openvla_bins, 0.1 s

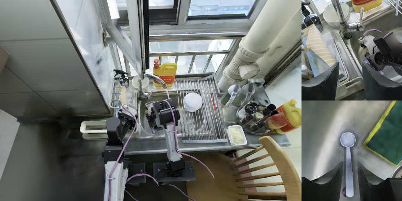R -1 158 1210, -35 -7 93, 89 -33 31, 23. L -97 64 843, 33 -67 67, 91 41 -4, 35. Camera 982, 0 -50 -87

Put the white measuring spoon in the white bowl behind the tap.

127 127 130 128 128 128 68 128 128 128 128 128 128 102
